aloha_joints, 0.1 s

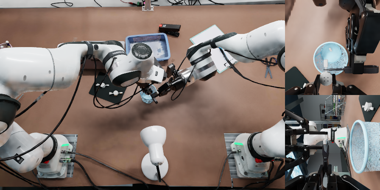R joints 4 38 32 -128 84 108 -71, 248 -15 156, -49 87 0, 0 0 -100, 14. L joints -37 12 -22 -122 6 133 -5, 285 40 166, 0 0 -100, -86 -51 0, 27. Camera -46 29 1028, 32 2 -95, -1 -100 -2
[-0.644, 0.210, -0.392, -2.136, 0.104, 2.326, -0.088, 0.30, 0.071, 0.658, 0.559, -2.238, 1.471, 1.888, -1.245, 0.16]

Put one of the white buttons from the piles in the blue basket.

[-0.645, 0.221, -0.392, -2.121, 0.105, 2.319, -0.089, 0.00, 0.073, 0.659, 0.557, -2.239, 1.473, 1.888, -1.248, 0.30]
